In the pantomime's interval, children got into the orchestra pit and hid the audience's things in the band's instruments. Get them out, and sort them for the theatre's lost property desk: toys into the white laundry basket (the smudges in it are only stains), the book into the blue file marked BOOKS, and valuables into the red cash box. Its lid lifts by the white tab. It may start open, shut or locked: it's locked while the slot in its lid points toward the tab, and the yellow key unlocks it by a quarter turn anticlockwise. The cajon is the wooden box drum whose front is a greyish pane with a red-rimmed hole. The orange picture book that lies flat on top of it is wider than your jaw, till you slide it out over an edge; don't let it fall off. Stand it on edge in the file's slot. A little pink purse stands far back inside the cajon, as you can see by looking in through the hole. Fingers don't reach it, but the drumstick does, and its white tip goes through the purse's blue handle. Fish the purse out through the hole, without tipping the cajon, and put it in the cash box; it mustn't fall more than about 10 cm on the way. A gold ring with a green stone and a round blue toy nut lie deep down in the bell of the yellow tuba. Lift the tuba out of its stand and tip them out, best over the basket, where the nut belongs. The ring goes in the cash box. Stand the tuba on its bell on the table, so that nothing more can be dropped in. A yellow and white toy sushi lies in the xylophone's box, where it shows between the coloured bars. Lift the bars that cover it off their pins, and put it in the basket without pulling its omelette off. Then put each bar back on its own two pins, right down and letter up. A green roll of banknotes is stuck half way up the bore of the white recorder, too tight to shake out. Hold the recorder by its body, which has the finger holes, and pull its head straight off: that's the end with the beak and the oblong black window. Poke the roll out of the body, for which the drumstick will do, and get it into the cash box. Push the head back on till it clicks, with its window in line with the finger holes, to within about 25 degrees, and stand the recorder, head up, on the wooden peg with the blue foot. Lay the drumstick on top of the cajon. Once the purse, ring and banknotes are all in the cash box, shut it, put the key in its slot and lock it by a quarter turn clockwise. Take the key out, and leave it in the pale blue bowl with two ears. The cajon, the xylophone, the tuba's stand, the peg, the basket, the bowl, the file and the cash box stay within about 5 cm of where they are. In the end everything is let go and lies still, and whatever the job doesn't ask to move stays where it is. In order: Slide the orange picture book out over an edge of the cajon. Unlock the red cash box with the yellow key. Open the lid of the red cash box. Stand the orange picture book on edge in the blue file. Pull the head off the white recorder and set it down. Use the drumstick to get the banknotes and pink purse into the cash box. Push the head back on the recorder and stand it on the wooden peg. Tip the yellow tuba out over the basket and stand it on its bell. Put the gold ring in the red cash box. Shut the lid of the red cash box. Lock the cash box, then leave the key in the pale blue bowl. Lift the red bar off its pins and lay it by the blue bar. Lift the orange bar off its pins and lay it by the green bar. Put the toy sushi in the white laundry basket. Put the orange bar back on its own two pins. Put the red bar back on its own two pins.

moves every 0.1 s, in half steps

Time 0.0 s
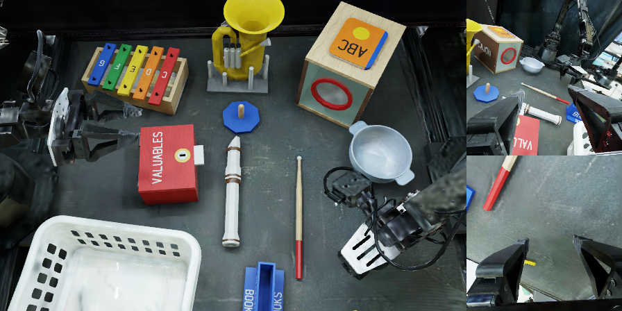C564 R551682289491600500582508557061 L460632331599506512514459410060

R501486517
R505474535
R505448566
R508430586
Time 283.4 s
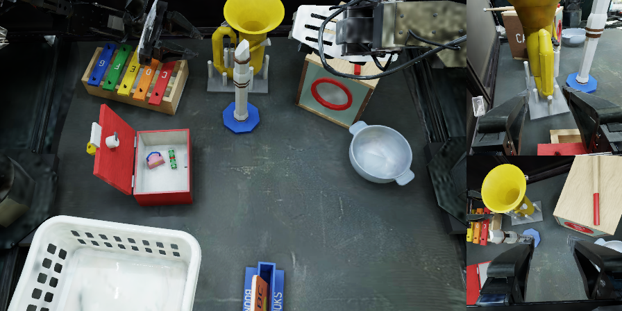C564 R530626362490579561597521488045 L478666400597515481481500402044

R525488498492496506500
R527488497490496507500
R526488499490498507500
R527488501489498505500
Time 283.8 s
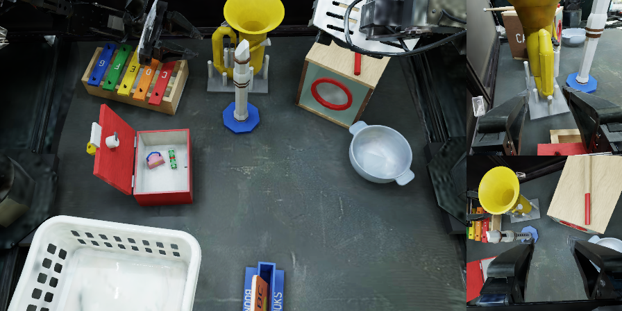C564 R536623362487582556596525487045 L478666400597515481481500402044

R525490498489498505500
R525490498490498507500
R522492499491498504500
R521492497492496506500
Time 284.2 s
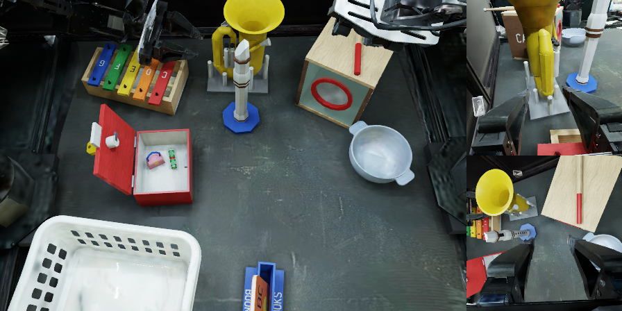C564 R541621362484584552595527485045 L478666400597515481481500402044

R523494497490498507500
R524492496490498507500
R523492497490498507500
R520494496492496506500
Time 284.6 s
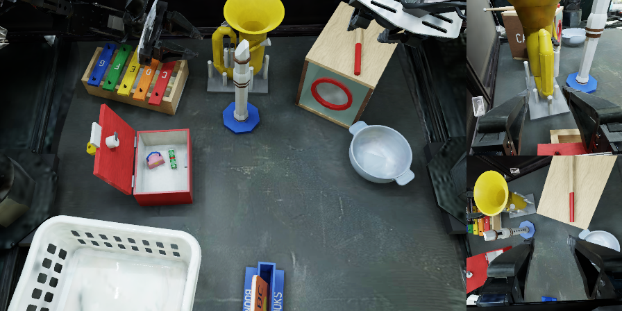C564 R546618362480586547594531483045 L478666400597515481481500402044

R516494497492496506500
R512496497491496504500
R512498497493498503500
R509498496493498503500
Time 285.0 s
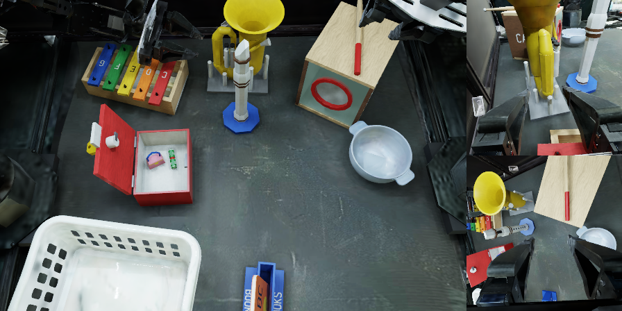C564 R549617362477587544593533482045 L478666400597515481481500402044

R507500497495498502500
R502476499
R497454499
R491460500
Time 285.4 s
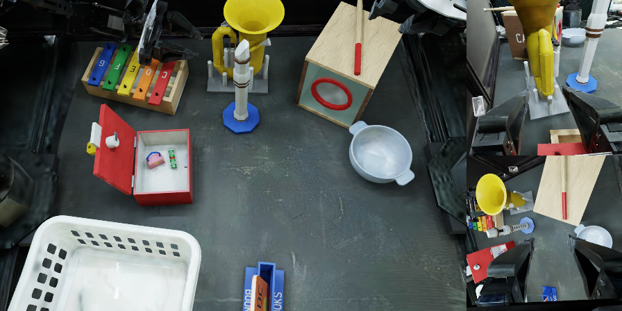C564 R552612361477587543592534481045 L478666400597515481481500402044

R488480499
R487496499
R485500500
R485502500
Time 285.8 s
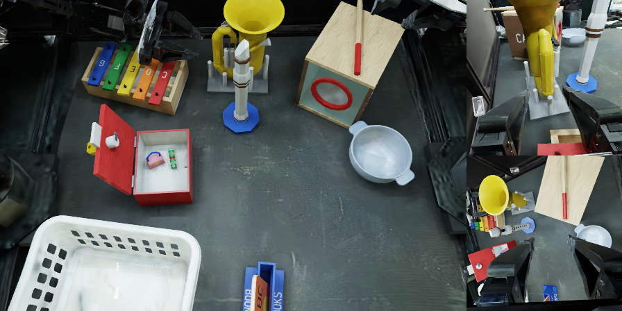C564 R552611361477587542592534481045 L478666400597515481481500402044

R487502499
R489498500
R494498501
R496500500
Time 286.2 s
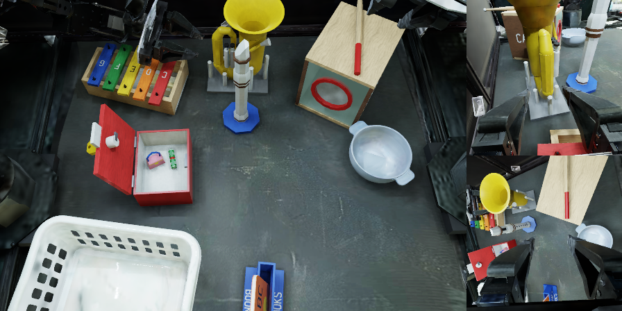C564 R551611361476588542592534482045 L478666400597515481481500402044

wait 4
L504504494
L508508488498498501500
L517504488498494501500
L527500486500492500500
